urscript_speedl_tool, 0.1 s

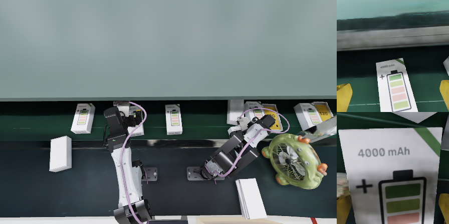R 420 877 295, 11 97 21, 98 -14 15, 93. L -202 721 374, 0 55 84, 100 1 -1, 94. Camera 944, 0 89 46, 100 0 0

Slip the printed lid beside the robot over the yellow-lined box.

speedl(in_tool([0.013, 0.024, 0.006, 0.02, 0.00, -0.09]), a=5) # right
rq_move(0) # right
speedl(in_tool([0.000, 0.000, 0.000, 0.00, 0.00, 0.00]), a=5) # left
rq_move(0) # left
